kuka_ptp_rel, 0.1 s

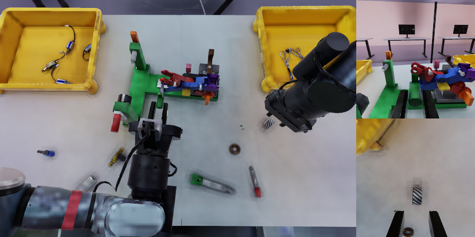R joints -37 -58 34 -105 -54 83 -4, 306 -275 74, 0 0 -100, -68 -73 0, 31. L joints -39 28 -90 -93 -75 91 -23, 312 51 149, 99 -11 2, -11 -99 -1, 16. Camera 143 3 602, 29 0 -96, 1 -100 0

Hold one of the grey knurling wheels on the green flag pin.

R: PTP_REL {A1 0.08, A2 0.28, A3 0.23, A4 0.29, A5 0.31, A6 -0.26, A7 -0.02}
R: GRIP(31.4)
L: GRIP(0.0)
